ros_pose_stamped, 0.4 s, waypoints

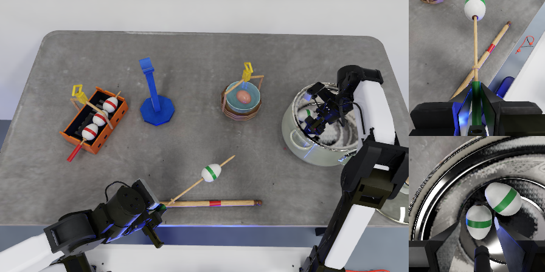R 418 -342 85, 2 25 -97, 66 -73 -18, 52. L 151 96 132, 37 -49 -78, -80 -60 0, 13. Camera -6 -1 852, 45 -1 -89, 1 -100 2
right_pose: {position: {x: 0.4184, y: -0.3423, z: 0.0846}, orientation: {x: -0.927, y: -0.351, z: -0.052, w: 0.117}}
right_gripper: {position: 0.0522}
left_pose: {position: {x: 0.1513, y: 0.0962, z: 0.1323}, orientation: {x: 0.846, y: -0.420, z: 0.294, w: 0.147}}
left_gripper: {position: 0.0126}

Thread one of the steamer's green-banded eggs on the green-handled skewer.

right_pose: {position: {x: 0.4194, y: -0.3390, z: 0.0749}, orientation: {x: -0.927, y: -0.353, z: -0.056, w: 0.114}}
right_gripper: {position: 0.0515}
left_pose: {position: {x: 0.1515, y: 0.0963, z: 0.1323}, orientation: {x: 0.846, y: -0.420, z: 0.294, w: 0.146}}
left_gripper: {position: 0.0000}
